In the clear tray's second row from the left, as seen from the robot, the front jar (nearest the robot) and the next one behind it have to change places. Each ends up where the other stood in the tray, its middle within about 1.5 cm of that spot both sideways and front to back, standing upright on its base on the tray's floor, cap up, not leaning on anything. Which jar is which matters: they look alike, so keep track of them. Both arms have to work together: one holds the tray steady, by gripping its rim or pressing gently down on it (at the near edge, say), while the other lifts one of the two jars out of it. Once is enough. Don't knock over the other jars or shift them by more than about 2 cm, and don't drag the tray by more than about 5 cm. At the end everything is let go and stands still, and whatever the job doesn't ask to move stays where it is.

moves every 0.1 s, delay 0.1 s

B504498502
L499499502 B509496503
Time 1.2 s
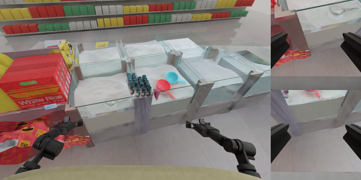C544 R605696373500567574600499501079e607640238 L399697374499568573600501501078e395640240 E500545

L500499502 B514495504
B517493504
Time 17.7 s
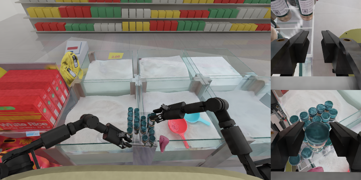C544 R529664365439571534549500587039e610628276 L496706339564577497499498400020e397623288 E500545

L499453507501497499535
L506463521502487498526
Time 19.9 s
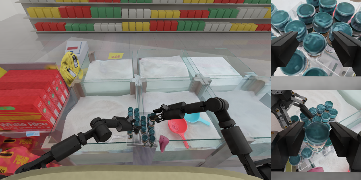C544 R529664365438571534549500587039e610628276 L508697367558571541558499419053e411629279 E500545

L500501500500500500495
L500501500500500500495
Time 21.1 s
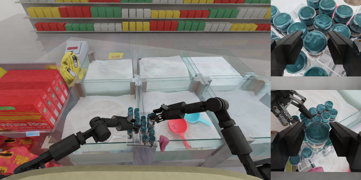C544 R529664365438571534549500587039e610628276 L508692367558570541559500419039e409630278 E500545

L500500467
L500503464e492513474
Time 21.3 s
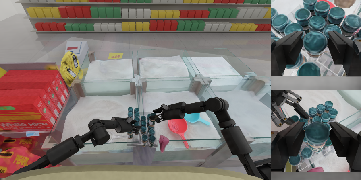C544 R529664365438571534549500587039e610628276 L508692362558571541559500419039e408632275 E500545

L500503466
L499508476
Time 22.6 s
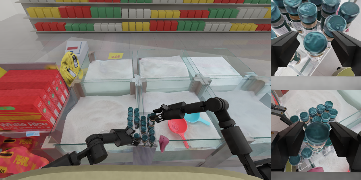C544 R529664365438571534549500587039e610628276 L508697348558571541558499419052e406637264 E500545

R495501500 L498478500
R490501500 L496470500
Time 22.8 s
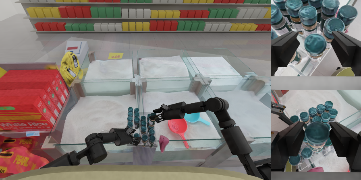C544 R529664365439571534549500587039e609628276 L507693348558571541558499419052e406636264 E500545

R479500500 L475477500500500500526
R470500500 L455486500500500500526e467502491
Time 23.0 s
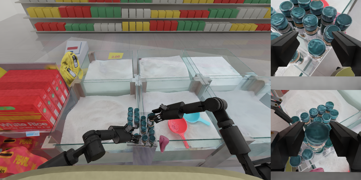C544 R525665365439571534549500587039e606628276 L504686348559570541558499419057e402636264 E500545

R463499501 L443494500500500501520e458500489
R460499501 L443497498500499500507
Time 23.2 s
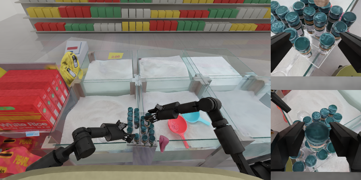C544 R517664365438571534549501587039e601628277 L492684349558570541558500419076e393636263 E500545

R463506500 L450498499
R467512500 L459498498
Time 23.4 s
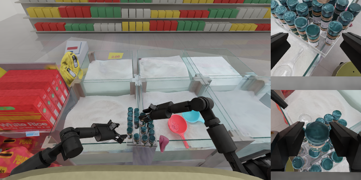C544 R509665365438571534549501587039e596627278 L481684348557571542559500419076e384635261 E500545

R482525500 L473499499
R494533499 L483500500
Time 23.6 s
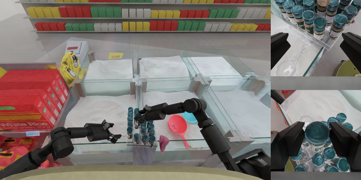C544 R504669365438571534548500588039e593628277 L474684349557571542559500419076e379634260 E500545

R499538499 L493500500e489495504
R500537500 L498500500e493496505
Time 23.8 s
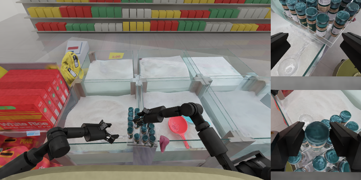C544 R505678365439571534549500587039e592629275 L472684348557571541559500419076e377633260 E500545

R500534500
R500533500
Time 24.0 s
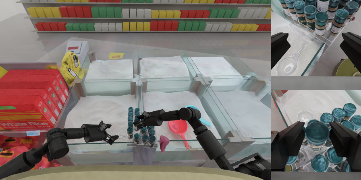C544 R505684365439571534548500588039e592629274 L473684347557571541559499419076e376632260 E500545

R499523500
R499514500
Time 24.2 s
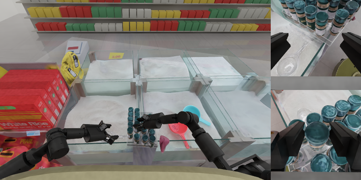C544 R505692364439572533548501587039e591630273 L473684347557571541559499419076e376632260 E500545

R500507499
hold
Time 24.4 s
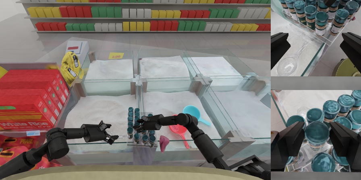C544 R505693365439571533548501587039e591630273 L473684347557571541559499419076e376632260 E500545

hold
hold
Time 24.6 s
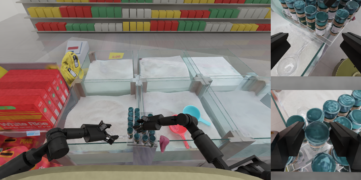C544 R505693365438571534548501588039e591630273 L473684347557571541559499419076e376632260 E500545

hold
R500503501
R500506502
R501509503
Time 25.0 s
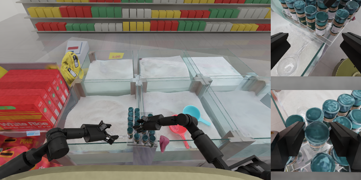C544 R505694365439571533548501588039e590630273 L473684347557571541559499419076e376632260 E500545

R501510504
R501508504
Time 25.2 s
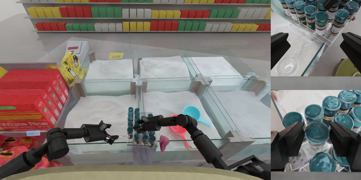C544 R505696365438571534548501588039e590629273 L473684347557571541559499419076e376632260 E500545

R500507503
R500504501500500500514
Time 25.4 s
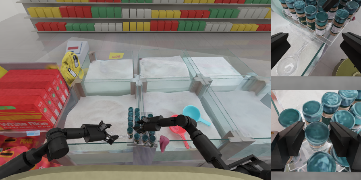C544 R505698366438571534548501588039e590629274 L473684347557571541559499419076e376632260 E500545

R500501500500500500509
R501501500500500500506
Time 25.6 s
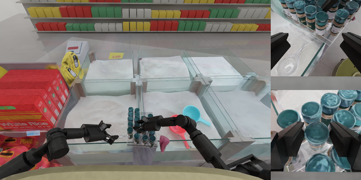C544 R505698366438571534548501588047e589629274 L473684347557571541559499419076e376632260 E500545

hold
hold
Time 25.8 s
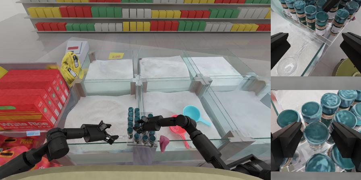C544 R505698366438571534548501588047e589629274 L473684347557571541559499419076e376632260 E500545

hold
R500493500
R500487500
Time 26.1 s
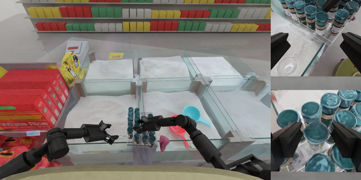C544 R505697367438571534549500587047e590629274 L473684347557571541559499419076e376632260 E500545

R503478498500500500531
R508471496500500500531
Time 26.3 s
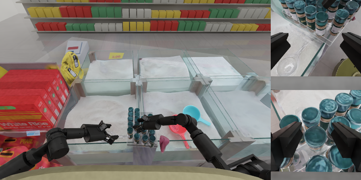C544 R505692367438570534549501587054e591629274 L473684347557571541559499419076e376632260 E500545

R525474489500500499523
R540480482500500499506
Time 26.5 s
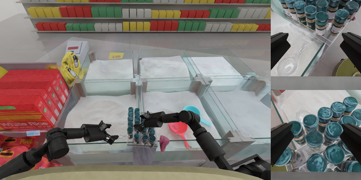C544 R508686366438570535549500587074e594630273 L473684347557571541559499419076e376632260 E500545

R544486480
R541487482
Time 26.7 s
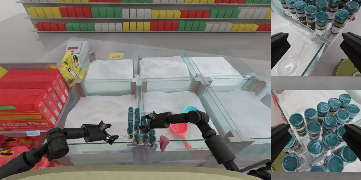C544 R519682361439571535549500587077e603632269 L473684347557571541559499419076e376632260 E500545

R529491486
R519495491
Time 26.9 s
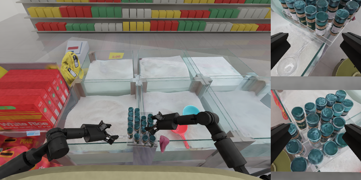C544 R526679359439571535549499587077e608633266 L473684347557571541559499419076e376632260 E500545

R508498496
R502501498
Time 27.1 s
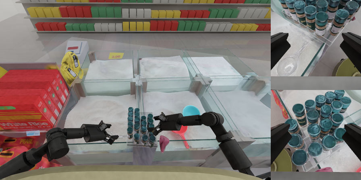C544 R527679357439571535549499587077e610633265 L473684347557571541559499419076e376632260 E500545

hold
hold
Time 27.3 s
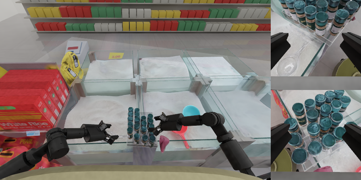C544 R528679357439571535549500587077e611633265 L473684347557571541559499419076e376632260 E500545

hold
hold
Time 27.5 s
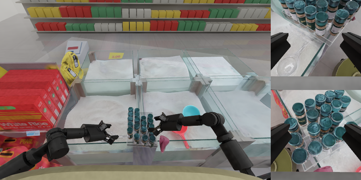C544 R528679357439571535549500587077e611633265 L473684347557571541559499419076e376632260 E500545

hold
hold
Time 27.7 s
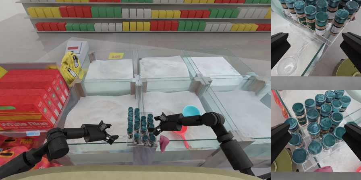C544 R528679357439571535549500587077e611633265 L473684347557571541559499419076e376632260 E500545

hold
hold
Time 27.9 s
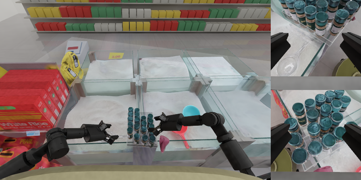C544 R528679357439571535549500587077e611633265 L473684347557571541559499419076e376632260 E500545

hold
hold
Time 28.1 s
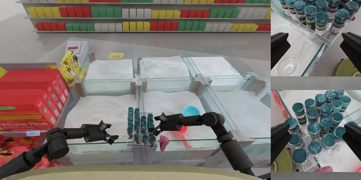C544 R528679357439571535549500587077e611633265 L473684347557571541559499419076e376632260 E500545

hold
hold
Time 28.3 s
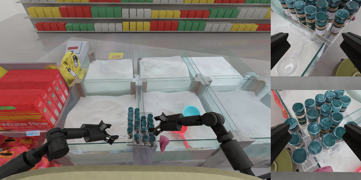C544 R528679357439571535549500587077e611633265 L473684347557571541559499419076e376632260 E500545

done
